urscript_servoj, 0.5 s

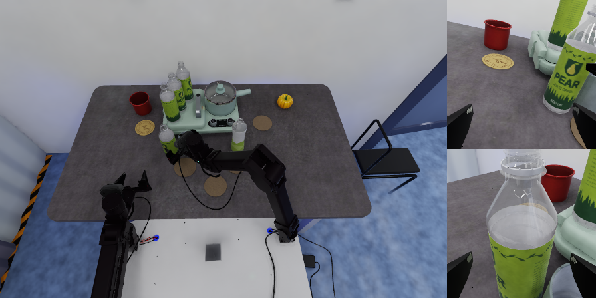R joints 50 117 71 27 1 -1, 379 139 134, 62 72 -33, 76 -65 0, 88. L joints 0 1 2 -11 5 -13, 235 287 128, 98 -8 -18, -4 -98 22, 88. Camera -198 -42 977, 53 -3 -85, -5 -100 0
servoj([0.8780, 2.0339, 1.2471, 0.4700, 0.0236, -0.0240]) # right
rq_move(0) # right
servoj([0.0080, 0.0219, 0.0264, -0.1836, 0.0828, -0.2205]) # left
rq_move(0) # left

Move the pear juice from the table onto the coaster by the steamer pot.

servoj([0.8776, 2.1399, 1.4437, 0.3753, 0.0229, -0.0242]) # right
rq_move(68) # right
